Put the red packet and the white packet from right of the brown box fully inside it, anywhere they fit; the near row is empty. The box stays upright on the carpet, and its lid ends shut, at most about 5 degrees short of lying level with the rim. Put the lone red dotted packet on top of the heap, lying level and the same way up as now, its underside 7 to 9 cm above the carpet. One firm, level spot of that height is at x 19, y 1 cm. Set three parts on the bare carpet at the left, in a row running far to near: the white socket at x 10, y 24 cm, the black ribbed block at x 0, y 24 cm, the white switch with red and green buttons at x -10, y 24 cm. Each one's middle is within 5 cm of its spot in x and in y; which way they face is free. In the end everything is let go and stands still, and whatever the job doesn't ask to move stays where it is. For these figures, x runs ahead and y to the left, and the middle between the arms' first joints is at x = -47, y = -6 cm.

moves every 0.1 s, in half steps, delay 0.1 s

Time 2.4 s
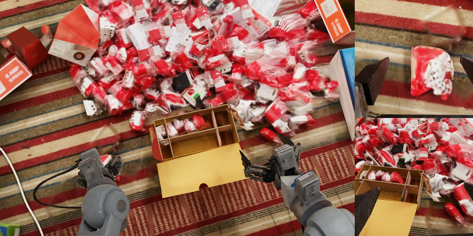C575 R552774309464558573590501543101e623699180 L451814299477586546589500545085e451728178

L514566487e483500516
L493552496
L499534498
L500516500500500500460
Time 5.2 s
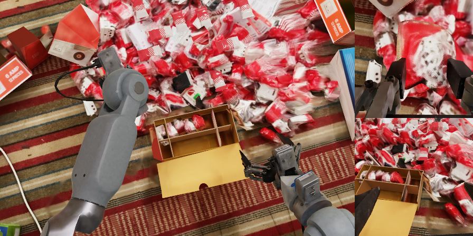C575 R552774309464558573590501543101e623699180 L460797362478586545589498546042e454724240

L485538544
L490532516
L493520504
L495508503e481482516
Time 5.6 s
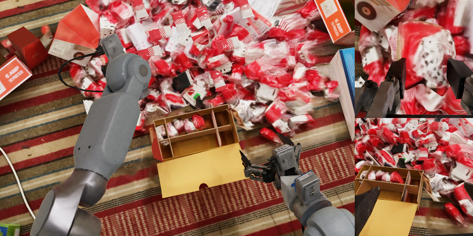C575 R552774309464558573590501543101e623699180 L460804370477587544589500546042e455717251

L498496508500500500530e473478518
L491496504499502504530
L493496504501500502525
L495498503502498501508
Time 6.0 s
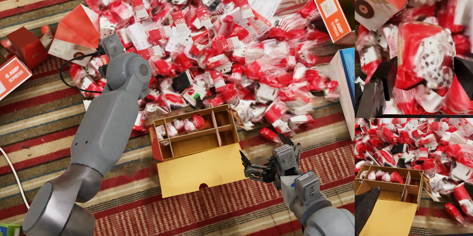C575 R552774309464558573590501543101e623699180 L460805371477587544589500546065e453715254

L495498503
L498498501
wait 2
L501484498
L501470496
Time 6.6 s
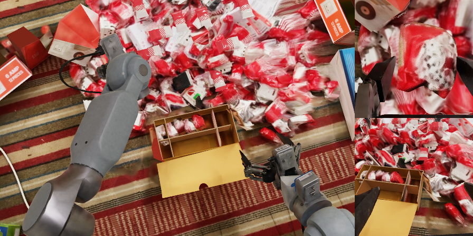C575 R552774309464558573590501543101e623699180 L459804371476587544588500547070e452715253

L513438491
L521414483e456490487
L554428477505504497500e461496484
L577452472509506498500
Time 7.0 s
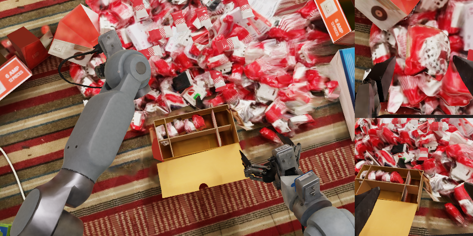C575 R552774309464558573590501543101e623699180 L460793367476587543588500548070e447715250

L611500454506506493500
L622530443506506491500
L629542440506506491500e527530468
L627542440506506491500e530526473
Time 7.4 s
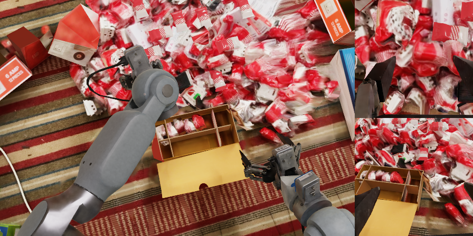C575 R552774309464558573590501543101e623699180 L480792359480585549589494546070e449719244

L625538441506506493500
L627540440506506493500
L615538445506504493495
L604536450506504493495
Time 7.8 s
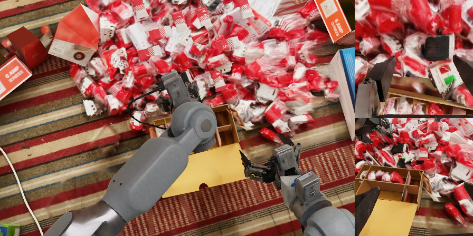C575 R552774309464558573590501543101e623699180 L504800348485583554590488543069e456725239

L571526465503504495500
L546520475e510502503
L517508490e500496508
L506500500
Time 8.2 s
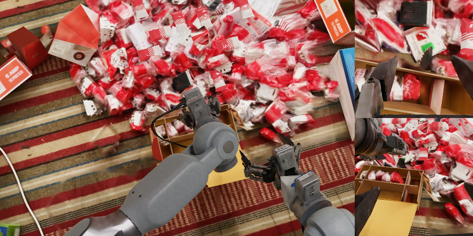C575 R552774309464558573590501543101e623699180 L517805341489582556590484541065e462727237

hold
hold
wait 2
L500508506
L501516513500498500500
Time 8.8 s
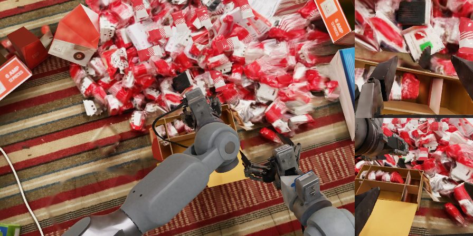C575 R552774309464558573590501543101e623699180 L518805342489582556590484541065e462727238

L497536526500496500507
L495552536500494500507
L487556534499494502505
L484550529e497460569
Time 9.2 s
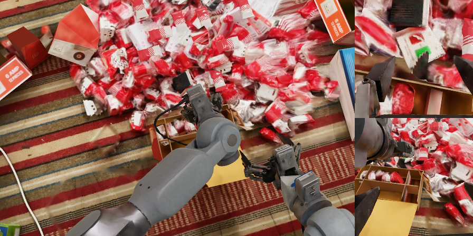C575 R552774309464558573590501543101e623699180 L518812347488582556589483543071e466725242

L486534523
L481516526502504507500
L492508514503504505460
L497504505501500504460
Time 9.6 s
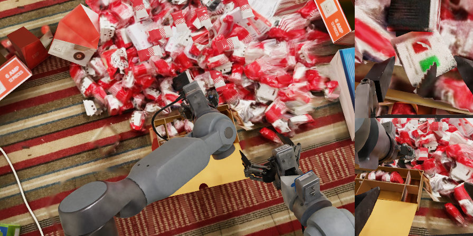C575 R552774309464558573590501543101e623699180 L516818351488582556589483543066e464718254

L502502501499500502460
L502504501498498501460
L500504500498498501460
L502504499499498502460
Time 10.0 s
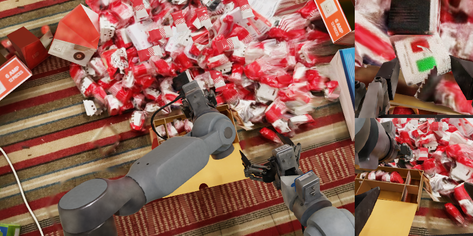C575 R552774309464558573590501543101e623699180 L516818351488582557589483543057e464717255

hold
hold
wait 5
L501488498500500500490
L501472496
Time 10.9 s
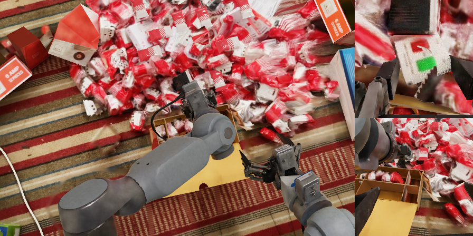C575 R552774309464558573590501543101e623699180 L516818351488581557589483543057e463717255

L502432501
L505396505
L483382508
L457390499
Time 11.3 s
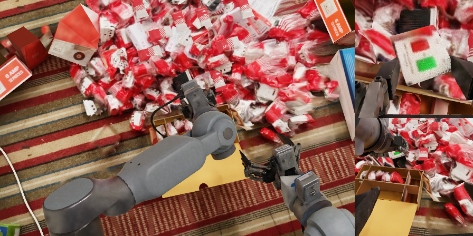C575 R552774309464558573590501543101e623699180 L514807348487582555589484544057e455715254

L413432486e405490459
L392464480e404494438
L385492458
L390494447
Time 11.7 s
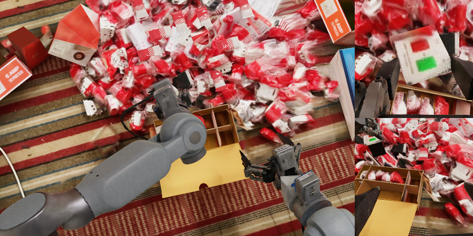C575 R552774309464558573590501543101e623699180 L495797343487582556589484543057e437712245

L404494432
L408496423e424484402
L414498416e432482396
L413500413
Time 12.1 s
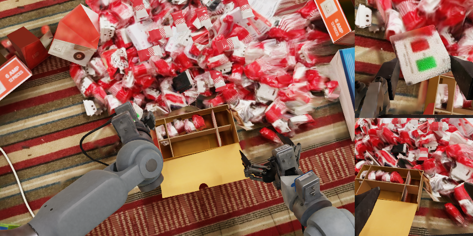C575 R552774309464558573590501543101e623699180 L473799328488582556589484543057e419707228

L410498417
L410498417
L410500415
L411502413e460444407
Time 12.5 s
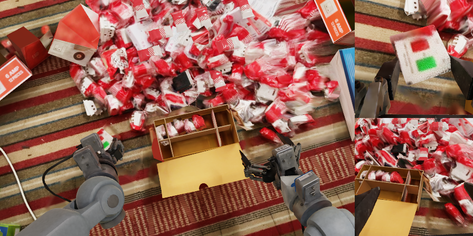C575 R552774309464558573590501543101e623699180 L454801309488582556589483543056e407698209

L408510416e469446411
L408516416
L416530433
L425544446
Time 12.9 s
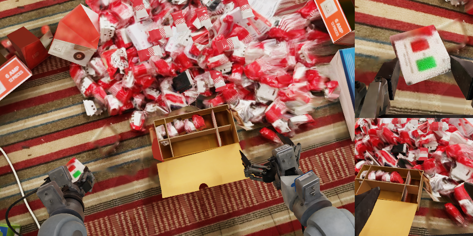C575 R552774309464558573590501543101e623699180 L436805291489582557589482543056e400687193

L451540465
L466530481
L487510503
L496500507
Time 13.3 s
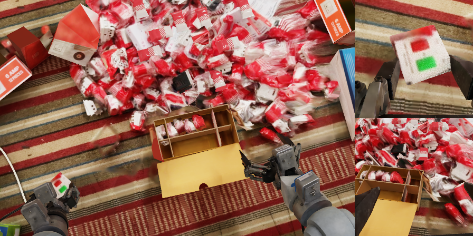C575 R552774309464558573590501543101e623699180 L427813283488582556589483543056e399685190

L499494510
L499494510
L498494508
L498496508
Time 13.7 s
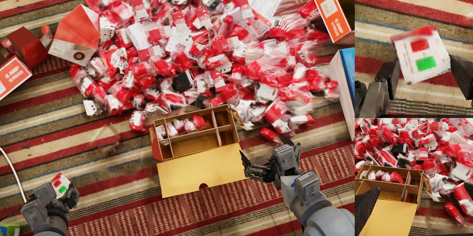C575 R552774309464558573590501543101e623699180 L427813283488582556589483543056e400685190

L498496506
L498496506
L499498504
hold
hold
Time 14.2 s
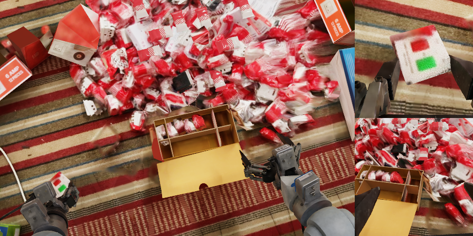C575 R552774309464558573590501543101e623699180 L427813284488582557589483543056e400686190

hold
L500510500
L500520500
L499526498
L498528493
L501522490
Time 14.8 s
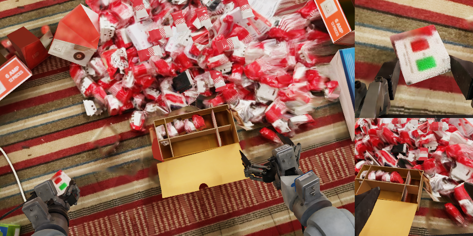C575 R552774309464558573590501543101e623699180 L427815285488581558589483543056e400688191

L501516490
L500510492498500499521
L502508492498500499521
L503506490498500499518
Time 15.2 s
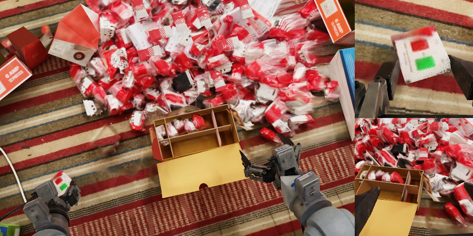C575 R552774309464558573590501543101e623699180 L426817285488581557589483543064e401689191

L503506490498500499506
L500506492
L501506490
L502504492
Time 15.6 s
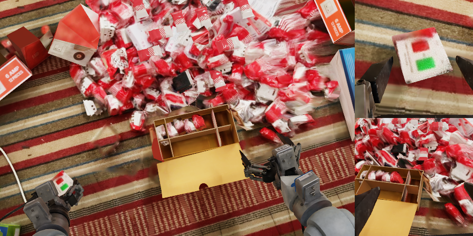C575 R552774309464558573590501543101e623699180 L427817285488581557589483543076e401689191

L502504494
hold
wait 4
L501486496
L503472495
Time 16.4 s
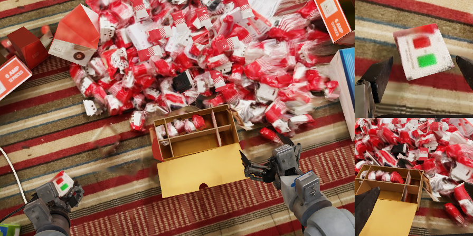C575 R552774309464558573590501543101e623699180 L427817284488581557589483543076e401688191

L514442493
L526416496
L554426531504504501500
L580448564506506502500
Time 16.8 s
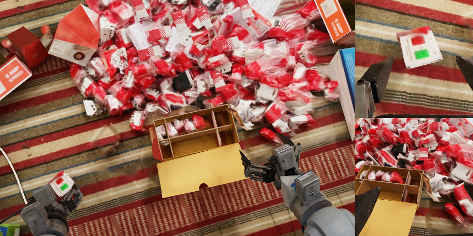C575 R552774309464558573590501543101e623699180 L429807282487582555589485544076e399684189

L602474586506508502500
L600488594505508503500
L601494596505508505500e552592553
L595498595503508505500e560590555
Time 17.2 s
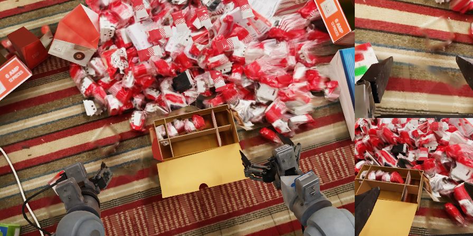C575 R552774309464558573590501543101e623699180 L449803297488581558592486538076e404695198

L596502591503506503500
L590500591504504507500
L591498594504506507500
L594502592503508505500
